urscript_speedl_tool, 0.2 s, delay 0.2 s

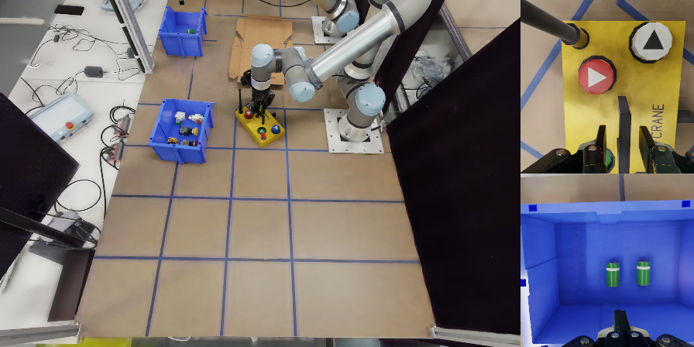R -363 795 1363, 1 100 -1, 3 1 100, 0. L 29 929 784, 0 100 0, 81 0 59, 32. Camera 1020, 3 89 46, 100 -3 0

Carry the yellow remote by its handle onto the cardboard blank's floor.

speedl(in_tool([0.000, 0.000, 0.000, 0.00, 0.00, 0.00]), a=5) # right
rq_move(255) # right
speedl(in_tool([0.000, 0.000, 0.000, 0.00, 0.00, 0.00]), a=5) # left
rq_move(255) # left
